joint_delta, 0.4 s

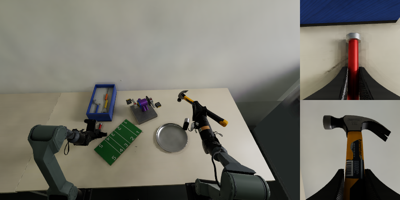R joints -8 74 -21 -17 -48 -80, 359 -308 282, 100 8 1, -1 0 100, 25. L joints -5 114 -34 0 -24 0, 375 270 13, 63 -6 -77, -9 -100 0, 13. Camera -111 -55 895, 64 -2 -77, -4 -100 0

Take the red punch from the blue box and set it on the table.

R500500500500500500475 L502504501495492503487
